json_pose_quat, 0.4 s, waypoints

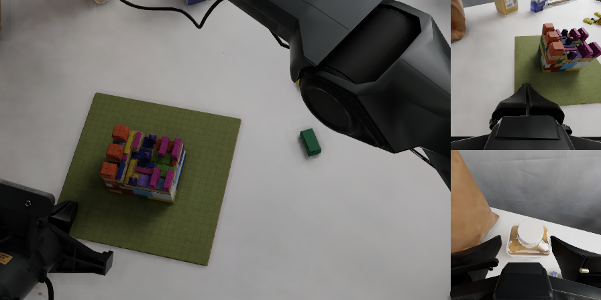R 591 20 116, 73 23 -64, 30 -95 0, 96. L 272 132 13, 62 -39 -68, -54 -84 0, 0. Camera 8 -3 688, 39 -9 -92, -27 -96 -2
{"right": {"position": [0.591, 0.020, 0.116], "rotation": [0.066, -0.896, -0.136, -0.418], "gripper": 0.096}, "left": {"position": [0.272, 0.132, 0.013], "rotation": [0.112, 0.879, -0.256, 0.385], "gripper": 0.000}}

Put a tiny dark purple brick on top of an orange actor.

{"right": {"position": [0.601, 0.015, 0.106], "rotation": [0.060, -0.899, -0.130, -0.414], "gripper": 0.097}, "left": {"position": [0.269, 0.134, 0.010], "rotation": [0.109, 0.886, -0.257, 0.371]}}
